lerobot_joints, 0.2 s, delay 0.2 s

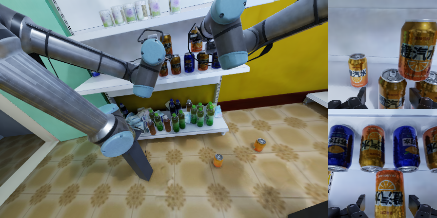R joints 146 -71 98 -182 -124 15, 427 107 898, 89 30 -34, -32 95 0, 74. L joints -128 -73 -145 2 146 -210, 345 327 833, 87 37 -33, 39 -92 0, 74. Camera -261 41 997, 70 37 -61, 34 -92 -17
{"right_j1.pos": 145.8, "right_j2.pos": -71.2, "right_j3.pos": 97.8, "right_j4.pos": -182.4, "right_j5.pos": -124.4, "right_j6.pos": 14.5, "right_grip.pos": 85, "left_j1.pos": -127.6, "left_j2.pos": -73.5, "left_j3.pos": -144.6, "left_j4.pos": 2.5, "left_j5.pos": 145.5, "left_j6.pos": -210.3, "left_grip.pos": 84}

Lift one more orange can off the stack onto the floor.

{"right_j1.pos": 146.3, "right_j2.pos": -70.9, "right_j3.pos": 96.8, "right_j4.pos": -181.4, "right_j5.pos": -124.9, "right_j6.pos": 14.8, "right_grip.pos": 84, "left_j1.pos": -128.4, "left_j2.pos": -74.2, "left_j3.pos": -144.2, "left_j4.pos": 2.2, "left_j5.pos": 146.2, "left_j6.pos": -211.0, "left_grip.pos": 84}
